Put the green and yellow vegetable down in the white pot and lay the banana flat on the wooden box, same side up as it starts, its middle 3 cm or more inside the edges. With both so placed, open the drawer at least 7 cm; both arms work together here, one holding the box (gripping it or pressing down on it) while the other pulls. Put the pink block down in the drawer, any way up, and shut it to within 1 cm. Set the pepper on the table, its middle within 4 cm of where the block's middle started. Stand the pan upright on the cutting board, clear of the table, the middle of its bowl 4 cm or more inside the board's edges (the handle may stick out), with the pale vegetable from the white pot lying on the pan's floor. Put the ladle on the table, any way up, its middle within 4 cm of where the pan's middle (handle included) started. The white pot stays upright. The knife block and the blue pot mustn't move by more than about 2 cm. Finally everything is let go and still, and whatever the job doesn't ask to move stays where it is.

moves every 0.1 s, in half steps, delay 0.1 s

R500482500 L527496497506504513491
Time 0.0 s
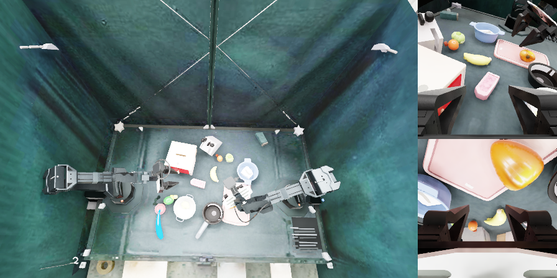C564 R538787307483585550415513449055 L470776322593536511481521596056

R500464500 L554492493512506527491
R498450501495504502500 L571480488517510534495
R492440501490506507500 L571474481517510534500
R491444509486512508500 L564476478516510535500
R487446510482516508500 L558478472517512534500
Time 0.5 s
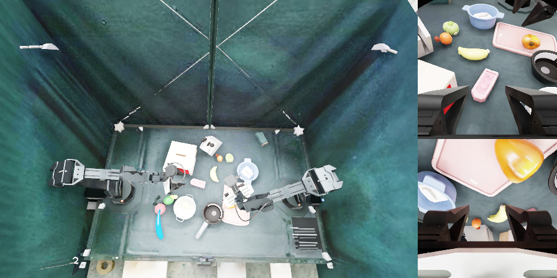C564 R539781308486587547413512452055 L481777318581558510484506598047

R487458519480518509500 L547484468516512535500
R485464524478518510500 L541486464515512533500
R484470529477518508500 L531492462513512534500
R481472531477520508500 L525494458513512534500
R480474533479520507500 L517498460513512534500
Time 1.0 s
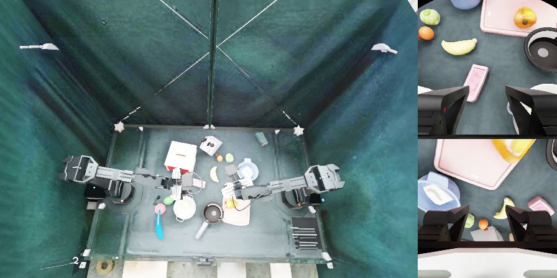C564 R538777314490593535406503465055 L488778310561579510494492599047

R481476535479518507500 L512500458512512532500
R483480536480518505500 L505502458510512533500
R481480537480520505500 L503504457510514533500
R481480535479520503500 L497506460513514534500
R481480535479520503500 L495504459512514532500
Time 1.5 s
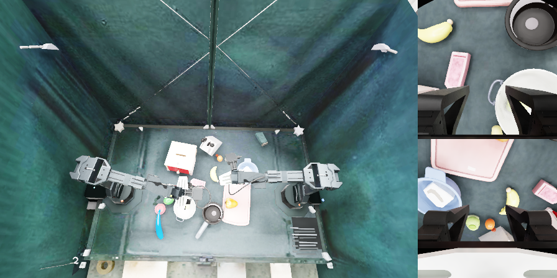C564 R536774322494597521402498481055 L487783300536592513508483598047

R481480535481520502500 L490502458512514532500
R481480537481520502500 L490502458512514532500
R482480532483518501500 L487500462511512530500
R483480530486514502500 L490496467509510525500
R484482523488512503500 L492492473506508519500
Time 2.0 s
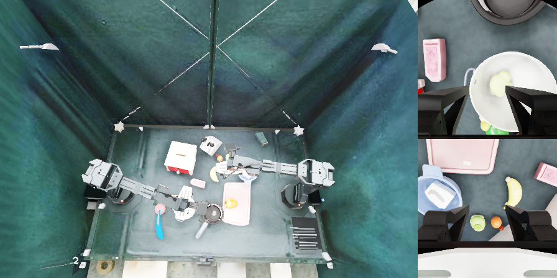C564 R534772329498600508400498497055 L482788292511597520523478595047

R487486515493506503500 L499488483504506509500
R488486512495504502500 L501486487502504505500
R488484512495504502500 L501486488502504505500
R489484514495504502500 L501486487502504505500
R489484514495506504500 L501486487502506505500
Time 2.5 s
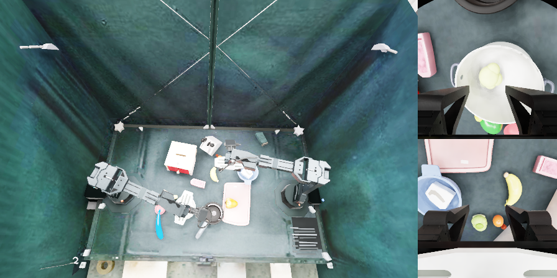C564 R533772333500600503400500503055 L479790289501597524530477593047

R488486512497504503500 L501486487502506505500
R488484512495504504500 L502484486502504505500
R489484509497504503500 L504484489
R490484507 L506482493
R490486502 L509482496
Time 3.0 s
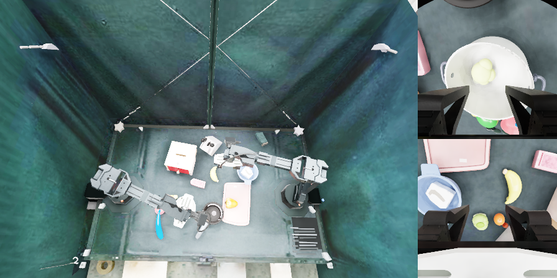C564 R533771334501600500400501506055 L478790287496597526533477592047

R490488502 L510482498
R493488503 L510482498
R492486501 L510482498
R492488501 L508484499
R496492502 L504486500
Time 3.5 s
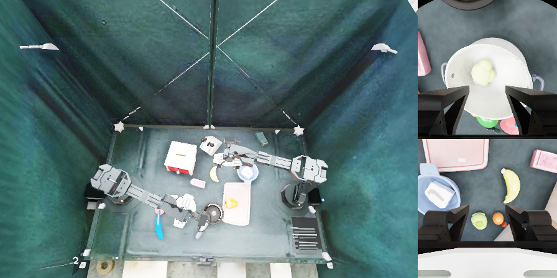C564 R532770334499600500400499506055 L478789286497597525533477592047

R498496501 L504488500
L503492501
L500494500
hold
R500496500
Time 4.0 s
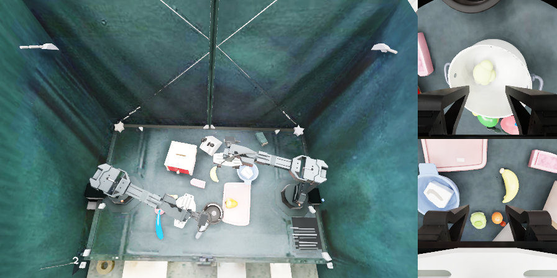C564 R531770334499600500400499506055 L479788286498597525533477592047

hold
R500496500
L496526511501500502500
L493548519
L489548520
L489550525502498505500
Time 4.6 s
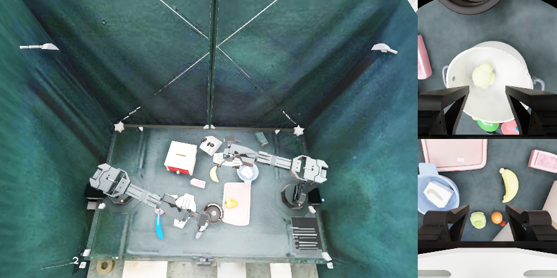C564 R531770334499600500400499506055 L479791287500597524533477591047

L490554526503498507500
L491554524502498505500
L490546522501498506500
L491536509494498507493
L490530502489498509493
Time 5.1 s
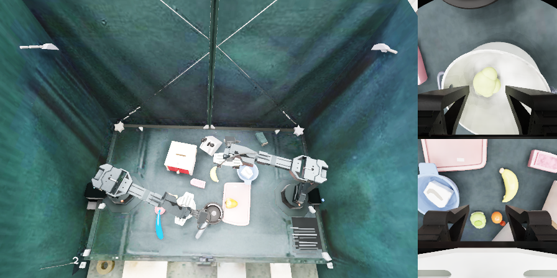C564 R531770334499600500400499506055 L479797290500597523533478592044

L488528499483498512500
L486530498483496512500
L484532498482496514500
L484532494482496514500
L486530493488496512500
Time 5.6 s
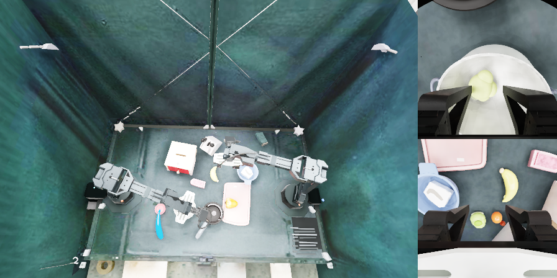C564 R531770334499600500400499506055 L479799289497599510534492594041

L489528494493496510500
L489522496497498508500
L489520500499498507500
L490518502
L491518504
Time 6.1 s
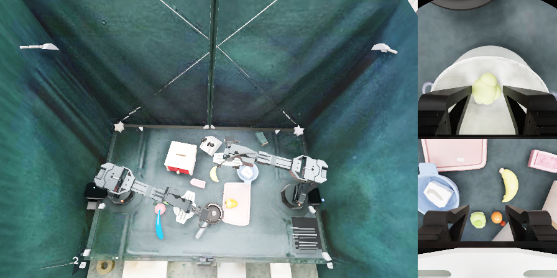C564 R531770334499600500400499506055 L479800288495600508533494594041

L491516504
L492514501
L492512501
L492512501
L494510501
L494510501
L494510501
L494510501
L496508500
L496508500
L496508500
L495510502
L494510501
L496508500
L496508500
L496508500
L494510501501500502481
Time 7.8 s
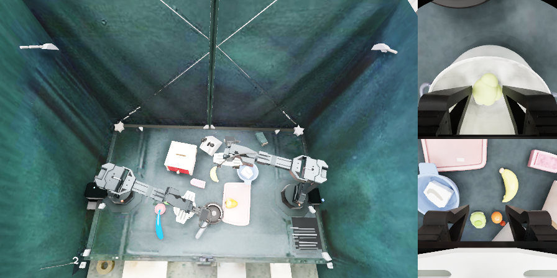C564 R531770334499600500400499506055 L479800288494600508533495594040

L494510501501500502481
L495508502501500502483
L496508502501500502483
L496508502501500502483
L496508502
L495508502
L498488501
L497468499
L498442496
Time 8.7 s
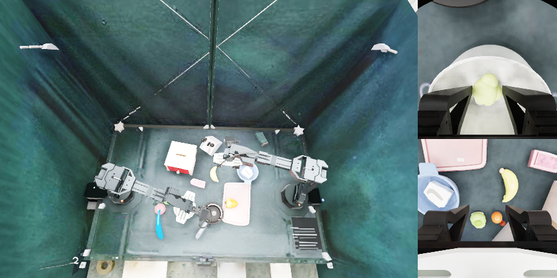C564 R531770334499600500400499506055 L477800288491599509533495594039

L512414492
L517398490497500493490
L517394488499502492490
L511424491499502494490
L509454491499502494490
